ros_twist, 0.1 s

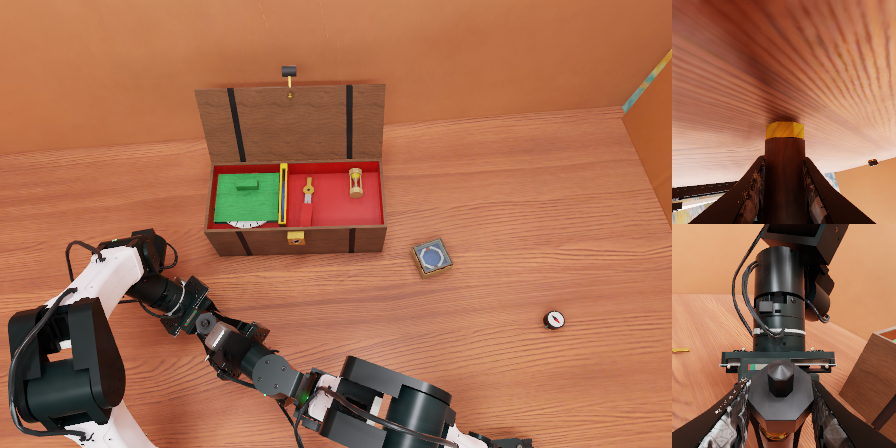R 260 177 125, 65 76 -8, 75 -63 20, 35. L 288 188 37, -25 -56 -79, 75 -63 20, 26. Camera 62 -36 909, 43 -3 -90, -9 -100 -1

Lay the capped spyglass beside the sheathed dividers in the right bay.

right_twist: {linear: {x: 0.002, y: -0.003, z: -0.015}, angular: {x: 0.00, y: 0.00, z: 0.00}}
right_gripper: {position: 0.000}
left_twist: {linear: {x: 0.000, y: 0.000, z: 0.000}, angular: {x: 0.00, y: 0.00, z: 0.00}}
left_gripper: {position: 0.000}
